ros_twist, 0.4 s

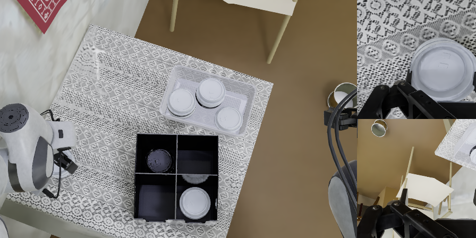R 351 -356 392, 48 0 -88, -3 100 -2, 88. L 369 314 34, -2 -3 -100, 63 77 -3, 78. Camera 76 5 1221, 31 -2 -95, -5 -100 0

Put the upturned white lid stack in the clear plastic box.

right_twist: {linear: {x: 0.000, y: 0.000, z: 0.000}, angular: {x: 0.00, y: 0.00, z: 0.00}}
right_gripper: {position: 0.088}
left_twist: {linear: {x: 0.048, y: -0.065, z: 0.109}, angular: {x: 0.02, y: -0.01, z: 0.16}}
left_gripper: {position: 0.062}
